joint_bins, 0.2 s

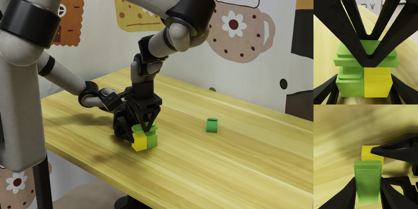R joints -57 48 -86 -110 -38 -3 -62, 336 -98 70, 1 0 -100, 42 91 0, 31. L joints -26 13 -58 -46 23 -39 -72, 347 -84 27, -39 -89 -24, -91 41 0, 63. Camera -566 -865 685, 71 57 -42, 63 -78 0

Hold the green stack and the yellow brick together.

131 125 128 133 126 128 129 0 128 128 128 128 128 128 128 173
